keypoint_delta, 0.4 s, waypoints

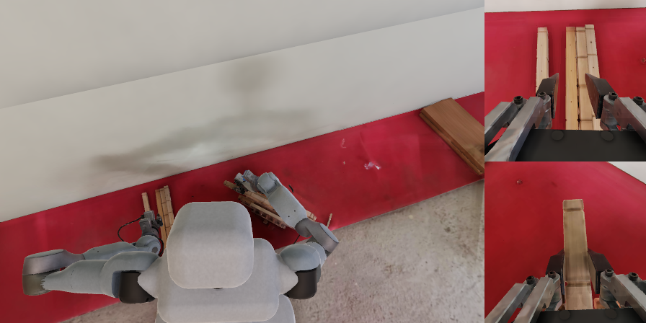R -18 1402 609, -53 81 27, 46 1 89, 24. L -417 1356 435, -19 71 68, 96 0 27, 30. Camera 1509, 1 88 48, 100 -2 0

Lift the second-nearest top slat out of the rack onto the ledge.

R441455511519494556504494509 L500500500495500499504500502
